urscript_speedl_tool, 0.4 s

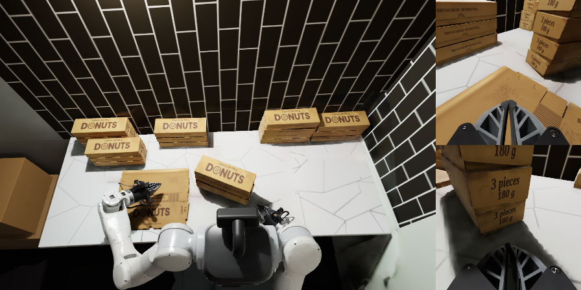R 188 1317 391, -50 44 74, 83 -1 56, 0. L -324 1259 491, 69 48 54, 64 -7 -76, 0. Camera 1348, -2 87 50, 100 2 0

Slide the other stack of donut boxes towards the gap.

speedl(in_tool([0.000, 0.000, 0.000, 0.00, 0.00, 0.00]), a=5) # right
rq_move(255) # right
speedl(in_tool([0.035, 0.054, 0.235, -0.47, -0.07, 0.45]), a=5) # left
rq_move(255) # left
